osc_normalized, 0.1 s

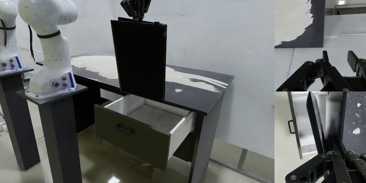R 79 -637 634, 23 3 -97, 97 -10 23, 7. L 350 309 717, 49 0 -87, 1 100 1, 40. Camera -475 -1017 665, 76 52 -39, 57 -82 3

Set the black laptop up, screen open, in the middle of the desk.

[0.000, -0.001, -0.005, 0.003, 0.005, -0.004, 0.99, 0.000, 0.000, 0.000, 0.000, 0.000, 0.000, 0.08]
